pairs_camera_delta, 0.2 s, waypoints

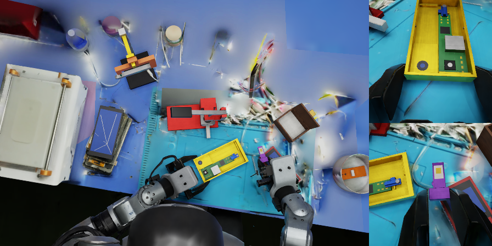R 204 99 816, -22 -58 78, 97 -21 12, 20. L 42 126 853, 78 -30 55, 44 89 -13, 68. Camera 873, 1 -14 -99

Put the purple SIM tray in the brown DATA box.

R: position x=+13 y=-17 z=-6 rotation rx=+0.9 ry=+1.2 rz=+1.4 grip=-16 | L: rotation rx=+0.1 ry=+0.0 rz=-0.1 grip=-16
